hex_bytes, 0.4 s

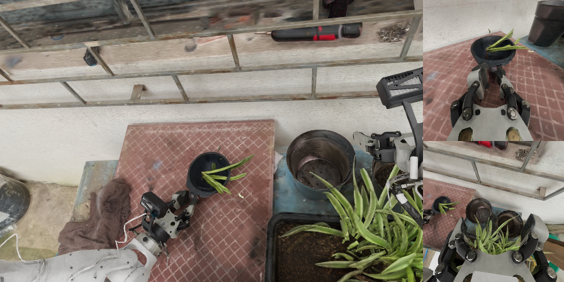R 181 517 282, -10 57 81, 99 -2 14, 120. L -270 807 289, 60 18 78, 79 0 -61, 17. Camera 872, -22 85 49, 97 25 0

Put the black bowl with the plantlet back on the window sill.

8008008008008008000009FF7BA7A980A7FE7FDFFF
